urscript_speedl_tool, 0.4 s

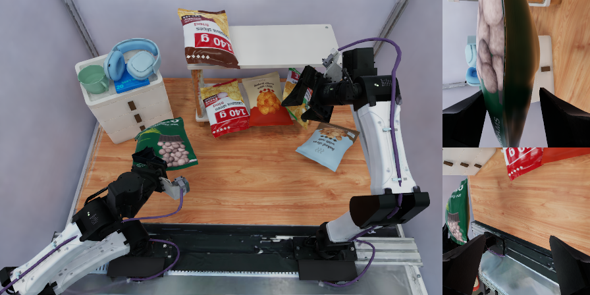R 200 607 485, -55 67 51, 76 64 -2, 83. L -211 690 376, 34 30 89, 4 94 -34, 64. Camera 953, -2 86 51, 100 2 0

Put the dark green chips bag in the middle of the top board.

speedl(in_tool([-0.007, -0.034, -0.027, 0.45, -0.20, 0.32]), a=5) # right
rq_move(1) # right
speedl(in_tool([0.098, -0.048, 0.039, 0.21, 0.60, 0.14]), a=5) # left
rq_move(89) # left
